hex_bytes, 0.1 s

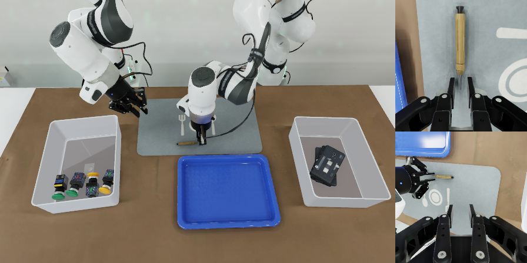R -181 674 563, 42 90 4, -90 43 -9, 30. L 27 837 554, 1 100 1, -10 -1 99, 20. Camera 853, 2 81 58, 100 -2 0

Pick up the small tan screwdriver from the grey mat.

800800800800800800A817FF8087FF800800800FFF
